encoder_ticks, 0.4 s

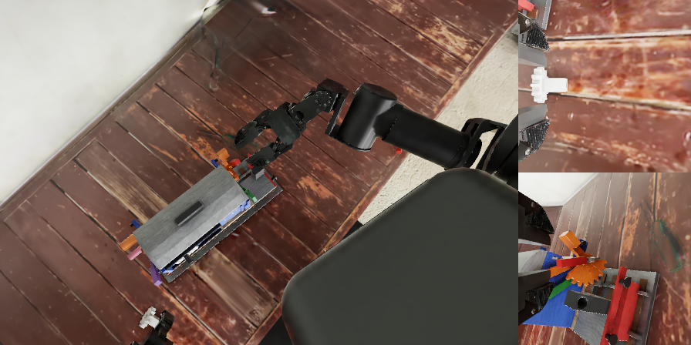R joints 11 -28 6 -111 -158 -3 -59, 382 -132 173, 34 67 -66, -93 15 -33, 30. L joints -26 77 -76 -116 -77 -12 -44, 271 327 67, 28 2 -96, -9 100 0, 45. Camera 180 48 953, 18 -20 -96, -75 -66 0
2175,1730,2111,781,250,2009,1371,30,1754,2918,1185,728,1173,1908,1545,45

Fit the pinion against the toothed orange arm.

2281,1678,2047,749,300,2112,1456,82,1754,2918,1185,728,1173,1908,1544,46
